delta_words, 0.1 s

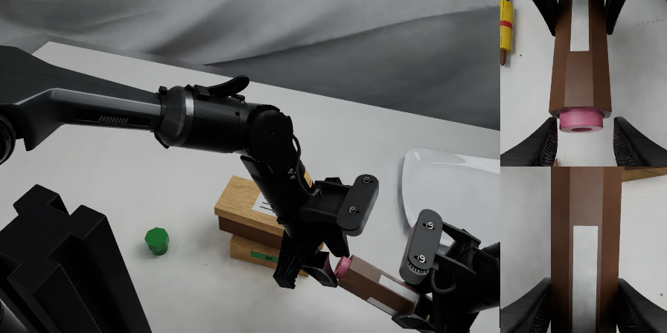R 200 502 251, -40 89 21, 46 0 89, 42. L 109 483 293, 47 86 -21, -47 4 -88, 39. Camera 616, 0 72 70, 100 0 0

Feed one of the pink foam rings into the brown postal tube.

R left 2 tipaway 0 close 11 L left 11 up 2 away 7 tipaway 0 close 1
